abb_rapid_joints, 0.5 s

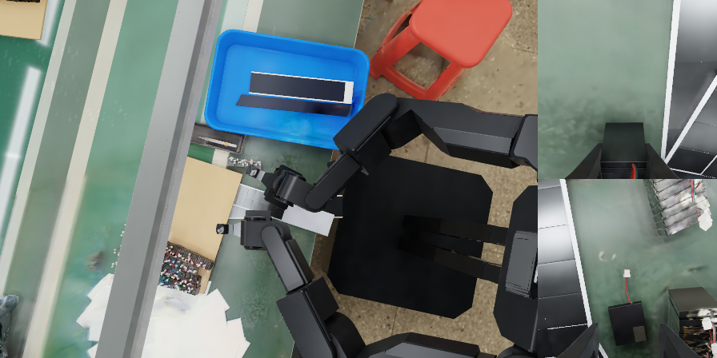R joints -43 8 67 -76 -42 -72 75, 475 -58 38, 23 -6 -97, -25 -97 0, 35. L joints 55 -10 -75 62 72 60 -76, 490 68 30, -10 -2 -100, 18 -98 0, 23. Camera 481 -10 1133, 2 -5 -100, -98 -21 0
T_ROB_R: MoveAbsJ [-42.7,8.2,66.5,-76.2,-42.4,-72.0,75.3], vmax, fine, tool0;
T_ROB_R: g_MoveTo 35.4;
T_ROB_L: MoveAbsJ [54.6,-9.7,-75.0,61.8,72.2,59.6,-76.3], vmax, fine, tool0;
T_ROB_L: g_MoveTo 23.3;

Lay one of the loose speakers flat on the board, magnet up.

T_ROB_R: MoveAbsJ [-41.7,7.7,65.9,-75.1,-42.8,-71.0,73.5], vmax, fine, tool0;
T_ROB_R: g_MoveTo 36.0;
T_ROB_L: g_MoveTo 19.5;
